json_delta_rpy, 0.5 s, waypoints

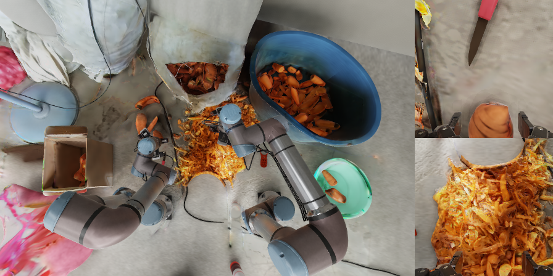R 378 -42 266, 0 0 -100, 29 96 0, 79. L 402 340 32, 29 3 -96, -15 99 -1, 75. Camera 143 62 1234, 22 -2 -98, -3 -100 2

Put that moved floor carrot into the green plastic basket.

{"right": {"position": {"x": 19.2, "y": 128.0, "z": -35.2}, "rotation": {"roll": 0.1, "pitch": 0.1, "yaw": 8.2}}, "left": {"position": {"x": -8.8, "y": 18.0, "z": 116.5}, "rotation": {"roll": 0.0, "pitch": -0.1, "yaw": 0.0}}}
